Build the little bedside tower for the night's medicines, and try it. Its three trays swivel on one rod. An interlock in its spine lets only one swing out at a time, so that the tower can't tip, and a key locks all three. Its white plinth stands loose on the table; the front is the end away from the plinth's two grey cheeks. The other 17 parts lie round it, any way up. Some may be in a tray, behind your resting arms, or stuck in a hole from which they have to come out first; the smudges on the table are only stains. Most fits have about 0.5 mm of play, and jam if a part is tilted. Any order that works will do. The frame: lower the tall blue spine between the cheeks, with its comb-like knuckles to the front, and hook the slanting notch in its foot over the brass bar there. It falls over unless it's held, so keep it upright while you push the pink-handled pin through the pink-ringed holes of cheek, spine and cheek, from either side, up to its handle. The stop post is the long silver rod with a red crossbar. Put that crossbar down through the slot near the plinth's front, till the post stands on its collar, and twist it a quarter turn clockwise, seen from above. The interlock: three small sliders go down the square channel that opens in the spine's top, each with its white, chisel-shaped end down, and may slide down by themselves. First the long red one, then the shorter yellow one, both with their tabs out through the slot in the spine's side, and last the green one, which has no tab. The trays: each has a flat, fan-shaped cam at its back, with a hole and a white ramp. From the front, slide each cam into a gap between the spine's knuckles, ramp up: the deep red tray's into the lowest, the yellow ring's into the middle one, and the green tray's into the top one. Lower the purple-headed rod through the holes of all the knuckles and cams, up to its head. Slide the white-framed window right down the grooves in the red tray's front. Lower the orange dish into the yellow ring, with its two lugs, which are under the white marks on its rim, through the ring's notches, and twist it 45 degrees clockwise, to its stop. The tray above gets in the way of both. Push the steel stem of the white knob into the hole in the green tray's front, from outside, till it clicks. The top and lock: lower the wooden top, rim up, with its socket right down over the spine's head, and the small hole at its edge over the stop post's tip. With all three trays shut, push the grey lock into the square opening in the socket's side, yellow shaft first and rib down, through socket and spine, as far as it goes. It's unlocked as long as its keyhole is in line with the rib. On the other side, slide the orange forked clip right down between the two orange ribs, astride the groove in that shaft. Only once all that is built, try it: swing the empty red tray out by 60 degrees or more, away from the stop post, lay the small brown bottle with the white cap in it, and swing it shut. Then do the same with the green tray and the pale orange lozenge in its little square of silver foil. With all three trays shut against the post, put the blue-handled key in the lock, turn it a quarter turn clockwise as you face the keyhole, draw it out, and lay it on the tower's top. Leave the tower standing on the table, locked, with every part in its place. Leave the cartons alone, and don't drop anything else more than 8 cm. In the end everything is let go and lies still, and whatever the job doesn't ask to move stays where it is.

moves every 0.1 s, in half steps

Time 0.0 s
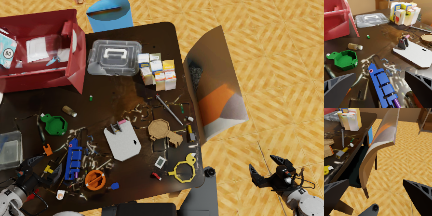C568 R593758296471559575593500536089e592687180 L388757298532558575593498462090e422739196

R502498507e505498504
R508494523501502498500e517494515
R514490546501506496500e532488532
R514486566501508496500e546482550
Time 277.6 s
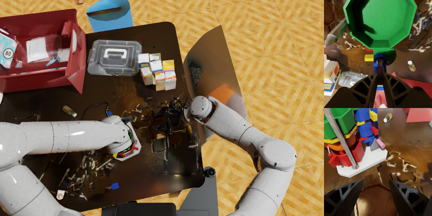C568 R489774343424565503507504600043e583699286 L446750336477586546410499457014e403644284

L498510499
L498510499
L500510500
L500508500
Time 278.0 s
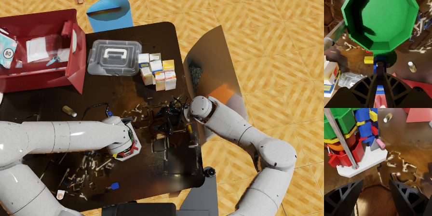C568 R489774343424565503507504600043e583699286 L446752336477586546410499457014e403645284

L500508500
L500506500
L500506500
L500508500
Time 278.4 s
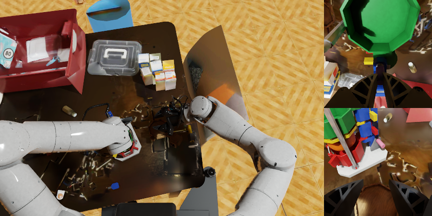C568 R489774343424565503507504600043e583699286 L446753336477586546410499457014e404645285

L500506500
hold
hold
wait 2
L500502500500500500514
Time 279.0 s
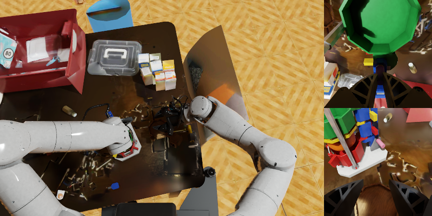C568 R489774343424565503507504600043e583699286 L446753336477586546410499457016e404646285

L500502500500500500509
hold
hold
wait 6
L505478489e492494491
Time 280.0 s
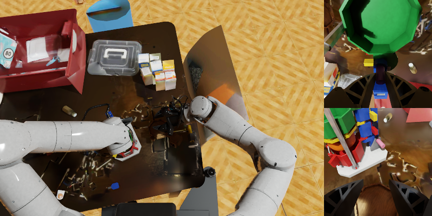C568 R489774343424565503507504600043e583699286 L446753336477586545410499457023e403646285

L515442469e480484476
L522432467e477482473
L515460483e488490484
L505488495
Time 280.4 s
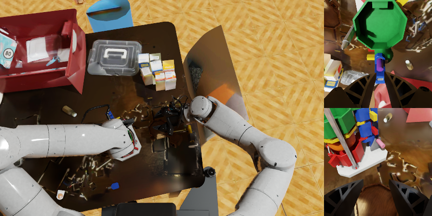C568 R489774343424565503507504600043e584699286 L448744331477586546410499457023e401643281

hold
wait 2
R514506510499508496500e504496499
R557522533496528484500e517482492
R615542549492548471500e532468484
